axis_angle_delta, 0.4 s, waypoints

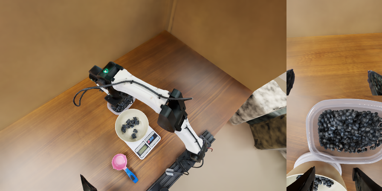R 421 -105 143, 2 1 -100, 24 -97 -1, 45. L 244 240 167, 99 -7 -11, -8 -100 -5, 96. Camera 144 -32 766, 33 -28 -90, -64 -77 0

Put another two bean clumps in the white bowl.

right position: 0.9 -0.8 -1.4; rotation: -0.14 0.44 -0.89 1.6; gripper: 4.6
left gripper: 9.6
